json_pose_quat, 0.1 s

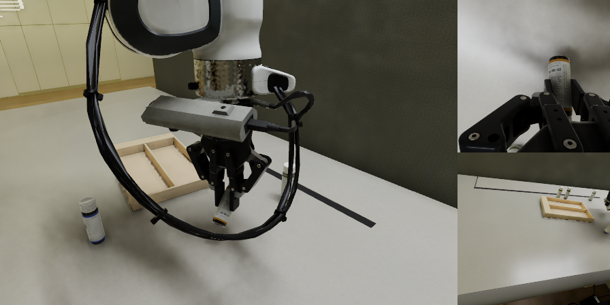R 617 -225 66, -4 -3 -100, -34 94 -2, 24. Camera 385 -513 334, 57 69 -44, 77 -64 -1
{"arm": {"position": [0.617, -0.225, 0.066], "rotation": [0.023, 0.172, -0.985, 0.013], "gripper": 0.024}}

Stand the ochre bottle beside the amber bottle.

{"arm": {"position": [0.645, -0.200, 0.070], "rotation": [-0.050, 0.185, -0.981, -0.009], "gripper": 0.000}}
